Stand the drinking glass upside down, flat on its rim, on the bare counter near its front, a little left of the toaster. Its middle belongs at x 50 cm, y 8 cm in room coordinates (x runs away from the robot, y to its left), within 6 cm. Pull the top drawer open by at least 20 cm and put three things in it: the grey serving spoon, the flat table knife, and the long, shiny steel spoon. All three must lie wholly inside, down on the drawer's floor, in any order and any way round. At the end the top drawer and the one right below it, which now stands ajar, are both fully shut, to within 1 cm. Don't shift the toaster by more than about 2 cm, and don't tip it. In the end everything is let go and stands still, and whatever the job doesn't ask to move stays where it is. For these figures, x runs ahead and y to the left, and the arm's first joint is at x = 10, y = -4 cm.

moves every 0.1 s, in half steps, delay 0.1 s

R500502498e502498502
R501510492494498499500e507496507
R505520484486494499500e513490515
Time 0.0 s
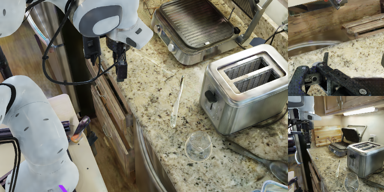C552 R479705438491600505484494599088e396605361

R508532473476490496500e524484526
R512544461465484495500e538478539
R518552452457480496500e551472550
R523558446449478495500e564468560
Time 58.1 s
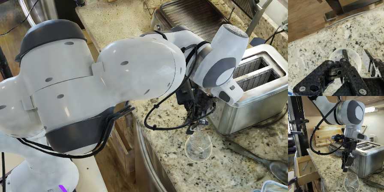C552 R533729398474594480495519598031e466610346

R543454464515526509500
R552454457517530507500
R542460472517522507500
R552472479518524502500
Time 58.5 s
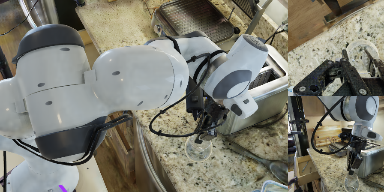C552 R539725389471595485509518598031e464611344

R563480486522526500500
R573488489524528496500e523530466
R589502502525530490500
R596516519527530486500
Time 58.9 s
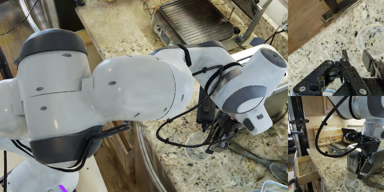C552 R547724380473596491521515597031e465612341

R601526529529528483500
R579520533523520488500
R581524533521518486500
R589530534519518484500
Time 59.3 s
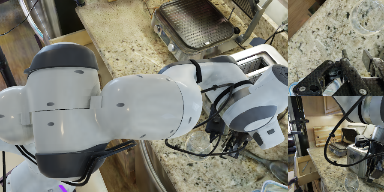C552 R557728379480598502535505594031e468616338

R601536533518520478500
R587532530516516482500
R589534530516516482500
R595536528518518480500
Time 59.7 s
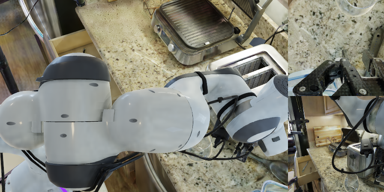C552 R568734381491599508543496590031e472620336

R603540527518518478500
R589536526516516482500
R581534525515514485500
R574528523513512487500
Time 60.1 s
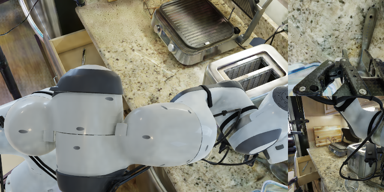C552 R578739382502599514550487586031e476625334

R570524522511512487500
R564520520511510489500
R558516519509508491500
R552514517509508493500
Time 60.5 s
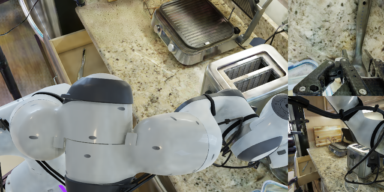C552 R584743383509598517553481583031e479629333

R548512516507506493500
R546512516507506493500
R544512516505506493500
R542512516505506493500
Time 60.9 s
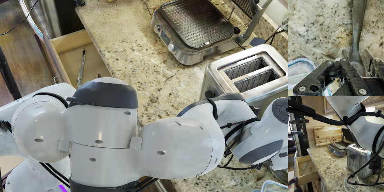C552 R588745383512598518555478581031e481631332

R537510515506504495500
R533508515506504495500
R529504513506502497500
R527504514
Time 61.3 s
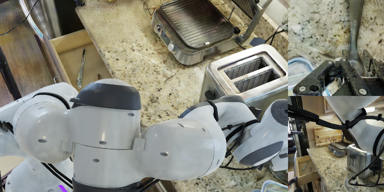C552 R590746383514597519556476580031e482632332

R525502512
R525502512
R521504512
R515504509
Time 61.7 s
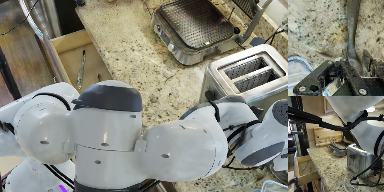C552 R592746384515597520556475579031e483633332

R507504505
hold
R498498496
R496496496
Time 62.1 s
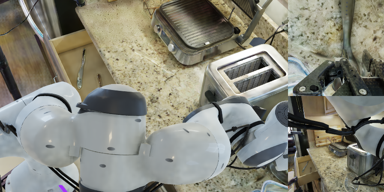C552 R594747386515596522556474578031e484635332

R496496496
R496496496
R496496496
R496496496
R496496496
R496496496
R496496496
R496496496
R496496496
R496496496
R496496496
R496496498
R496498498
hold
R496500500
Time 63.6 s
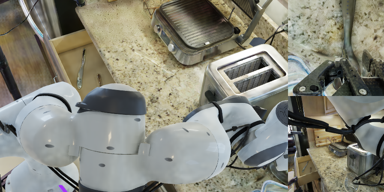C552 R594746385515597521556474579031e484634332

R496502500
R496502502
R493508507500498500527
R491512511500498500527
R489518513500498500525
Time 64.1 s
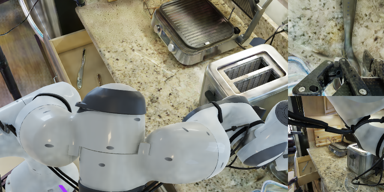C552 R593747385515597521556475579040e484634332

R489520515500498498511
R493526515
R497530514
R503534510
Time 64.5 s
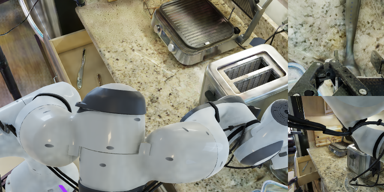C552 R590749387513597520554476581058e484634332

R507534509
R511532511
R513532513504506498500
R515532513504506498500
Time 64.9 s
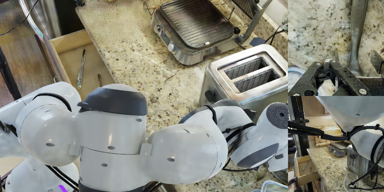C552 R589752386513597520553476581058e484635332

R517532514504506498500
R517532514504506498500
R518526516506506497500
R518522518506506497500
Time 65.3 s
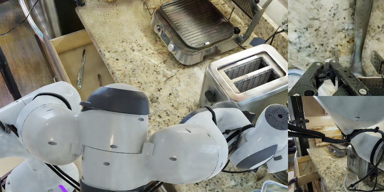C552 R588754386513597519553477582058e485635333

R520520518506506497500
R520520518506506497500
R520520518506506497500
R520520518506506497500
R518518516506506497500
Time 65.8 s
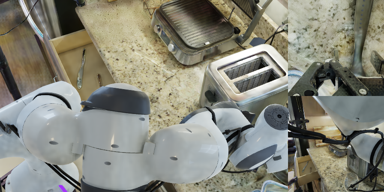C552 R588755387514597519553477581058e486636333

R517514511506504499500
R514506505
R510500499
R504498498
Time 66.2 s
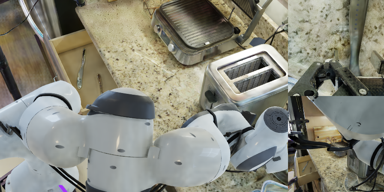C552 R590757389515597521555474579058e487638333

R498496498
R496494498
R494496499
R494496499
R494496499
R494496499
R494496499
R494496497
R494498497
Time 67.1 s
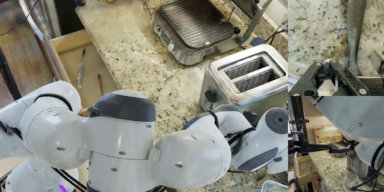C552 R591757389515596522555474579058e488639332

R495498494
R495498494
R496496496
R498496496
R498496496
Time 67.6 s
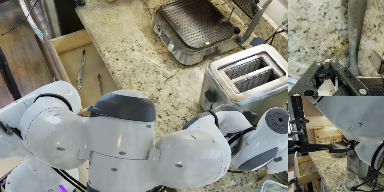C552 R591757389514597522555474579058e488639332

R496498496
R496498498
R496498500
hold
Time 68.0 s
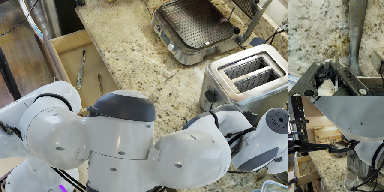C552 R591757388515597521555474579058e487639332

hold
hold
hold
hold
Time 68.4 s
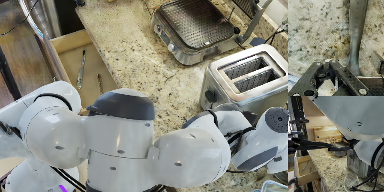C552 R590757388514597521555474580058e487638332

hold
R502500500500502500460
R500498500500500500460
R500498500500500500460
R500498500500500500462
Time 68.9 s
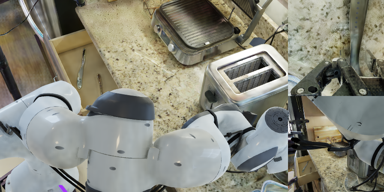C552 R590757388514597521555475580030e487638332

R500498502500500500478
R500498502500500500483
R500462500500500500483
R498428500500500502483
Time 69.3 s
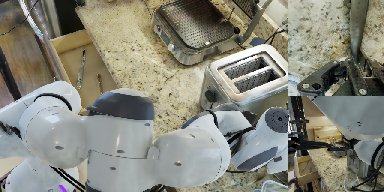C552 R590756388514597521555475580018e487638332

R473390490497498512490
R446366483496494524490
R421360473493490535490
R409362466492486541490
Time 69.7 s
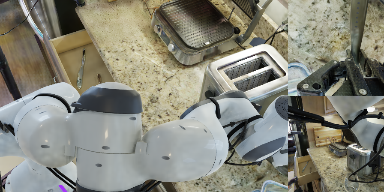C552 R587742386507598520555480581018e482632332

R406368464494486543490
R412370464494486543490
R417370467498486540490
R419370473497484538490
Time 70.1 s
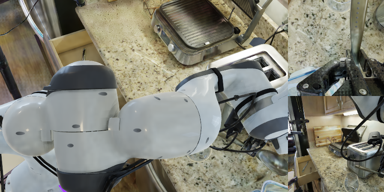C552 R570724381483598513552498585018e474622335

R423392491501484530490
R426414507504482522490
R427434519505482516490
R449456515507486509490
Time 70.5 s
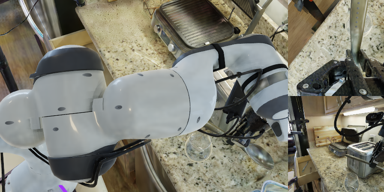C552 R557709380465593507544509589018e470617338

R448476525508486503490e462478501
R443488535510484499490e456478498
R432494546512482497490
R449496539512486495490
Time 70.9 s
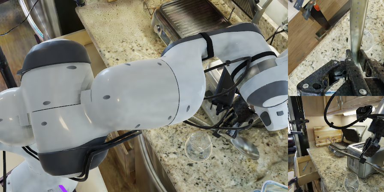C552 R546706384460592505536511593018e465614339

R456502542511486491490
R458508548513486489490
R455510556515484487490
R468506547513488489490
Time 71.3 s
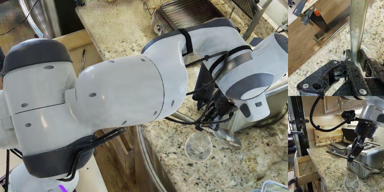C552 R536708390461592503528509596018e459612337

R468506551513488489490
R469504555515486487490
R464504564517484486490e471508470
R475498555515486487490e477512468
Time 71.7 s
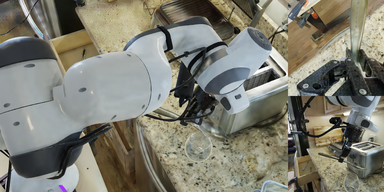C552 R526712397462593502521507598018e455610337

R475498556517486486490
R475498560519486484490
R470498567520484482490
R481494558521488484490
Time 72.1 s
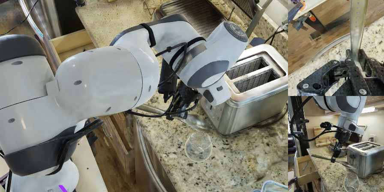C552 R516716404464593499512506599018e452609337

R480492562523488484490
R478490566522490482490
R471492575522488482490
R482486566520492482490e496542438
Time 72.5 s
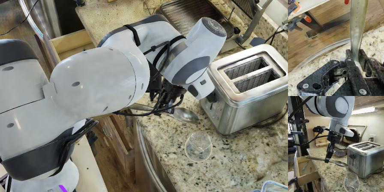C552 R508719410466594499503503600018e450610335

R480488568522490482490e503542440
R479488574525486484490
R470490585527484484490
R481484578523486484490
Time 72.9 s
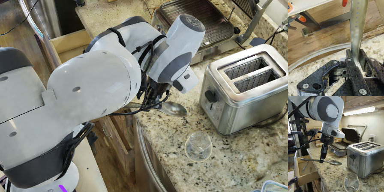C552 R499723416469595499495500600018e450611332

R479488582523482484490
R480490586525478484490
R474494595527474484490e539538470
R469496599529468483490e548536476
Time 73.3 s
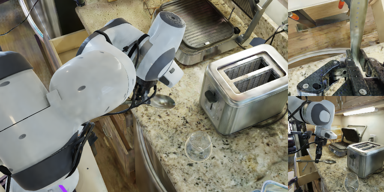C552 R491726423472596499484496599018e452612332

R467498603529464483490
R477494597529470487490
R479496596529466487490
R481500598531462487490
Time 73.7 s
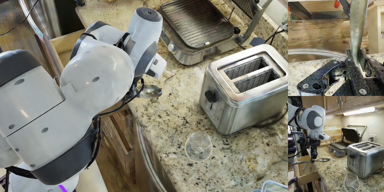C552 R481731432477597499466493594018e457613334

R494496585527468489490e556528499
R490500587527462489490e563524512
R486504594527458489490
R496496585525466492490
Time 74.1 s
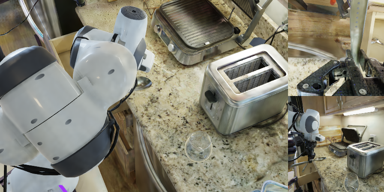C552 R475735440481598501450489586018e463614337

R490502589525464492490
R490508593525458490490
R501504582523468490490
R496512587521464488490e546498564
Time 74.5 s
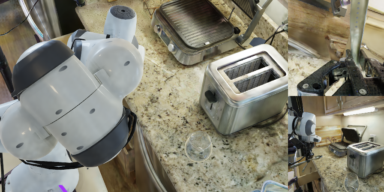C552 R468738447481598505435484574018e470615342

R492516593523458484490e545496580
R501508582521466486490
R494510591521464488490
R495512597521458486490
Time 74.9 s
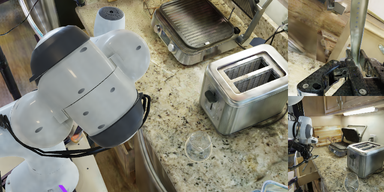C552 R462743453483598507422482560018e475614351

R508506588521468486490
R501510596521464486490
R495514603523458484490e522496604
R504508590519466486490e520500583
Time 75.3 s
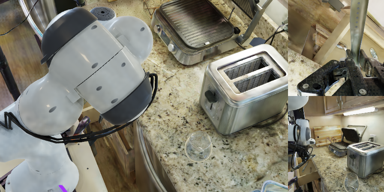C552 R456747460484598509412482545018e479614361

R495510597521462486490
R487512604523458486490
R494506593521466490490
R487512596521464488490
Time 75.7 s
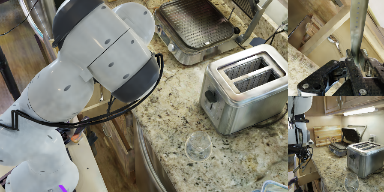C552 R451751467486598511405484526018e482614373

R483514604521458488490
R490508591519466490490
R481512596519462490490
R473514601523458490490
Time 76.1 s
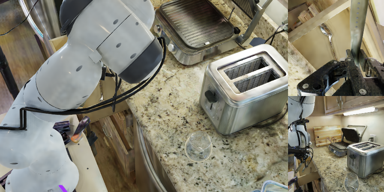C552 R447755474488598513401487508018e483616385

R478510588519466492490
R470520593519470492490
R465528600517470492490
R459534604518472494490e532566587
